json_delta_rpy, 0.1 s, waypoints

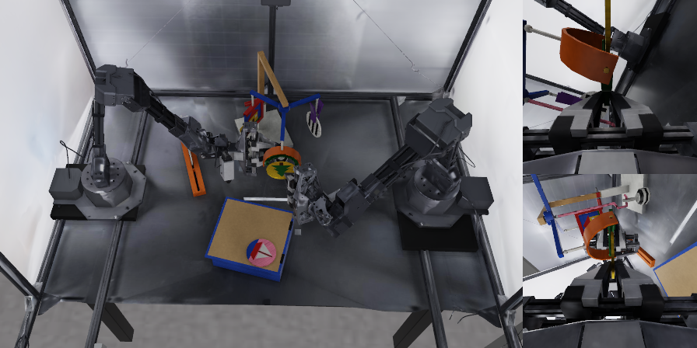R -71 -48 228, 84 43 -34, -37 -2 -93, 4. L 48 -30 182, -3 -100 3, -37 -1 -93, 7. Camera -742 4 1206, 57 1 -82, 3 -100 0

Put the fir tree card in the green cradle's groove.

{"right": {"position": {"x": 11.0, "y": -1.2, "z": -4.5}, "rotation": {"roll": 1.0, "pitch": 0.0, "yaw": -0.1}, "grip": 0.00}, "left": {"position": {"x": 0.2, "y": 0.1, "z": 0.6}, "rotation": {"roll": 0.2, "pitch": 0.0, "yaw": 0.2}, "grip": 0.00}}
